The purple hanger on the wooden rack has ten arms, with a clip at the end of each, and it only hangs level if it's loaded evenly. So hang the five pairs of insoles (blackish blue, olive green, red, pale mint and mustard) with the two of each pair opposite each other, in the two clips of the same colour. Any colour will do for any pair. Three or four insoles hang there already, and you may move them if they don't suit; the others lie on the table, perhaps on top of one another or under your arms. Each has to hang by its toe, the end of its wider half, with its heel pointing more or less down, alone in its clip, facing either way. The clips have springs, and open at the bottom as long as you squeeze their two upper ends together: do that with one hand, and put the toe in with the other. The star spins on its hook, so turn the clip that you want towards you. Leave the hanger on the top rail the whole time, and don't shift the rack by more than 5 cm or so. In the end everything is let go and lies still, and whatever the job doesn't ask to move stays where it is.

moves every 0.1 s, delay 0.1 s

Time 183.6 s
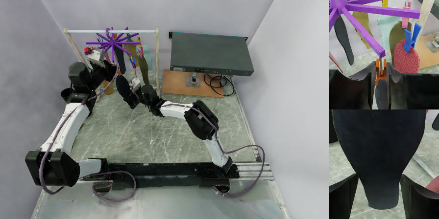C558 R451674386416515552553499585063 L448621391540502592592498460014

hold
R500504500
R500505500
R500505500
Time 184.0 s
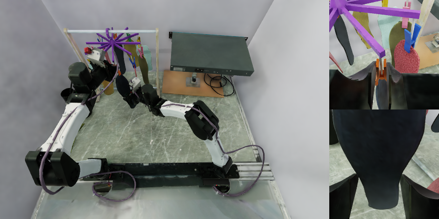C558 R451672386416515552553499585063 L448621391540502592592498460014

R500507500502500503490
R499509500504499506490
R499509500504500506490
R500512500502500504490
R500515500
R500519500
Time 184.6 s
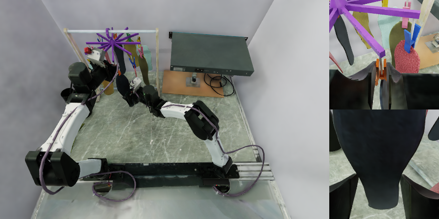C558 R451669386415507553553498585063 L448621391540502592592498460014

R501522499
R501524499
R501524499497500498490
R500520500
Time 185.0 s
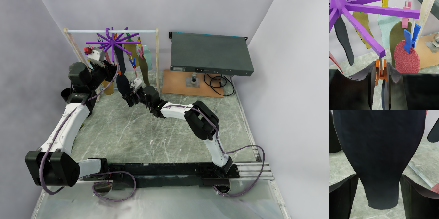C558 R451670386415505553553498585063 L448621391540502592592498460014

R499516500
R500509500
R500502500
hold
